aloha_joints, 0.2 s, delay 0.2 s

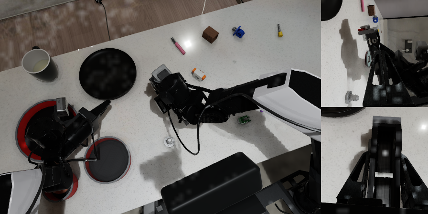R joints 43 113 -71 -11 -32 10, 428 -68 85, 70 9 -70, 20 -98 7, 34. L joints -14 115 -49 -62 -45 -62, 442 104 122, 47 -87 -18, -4 -22 97, 0. Camera 186 51 718, 29 -13 -95, -41 -91 0
[-0.241, 1.999, -0.862, -1.085, -0.783, -1.091, 0.00, 0.746, 1.976, -1.243, -0.192, -0.561, 0.173, 0.34]

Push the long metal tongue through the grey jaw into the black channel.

[-0.062, 1.861, -0.869, -0.833, -0.842, -0.926, 0.00, 0.811, 2.110, -1.371, -0.180, -0.774, 0.327, 0.00]
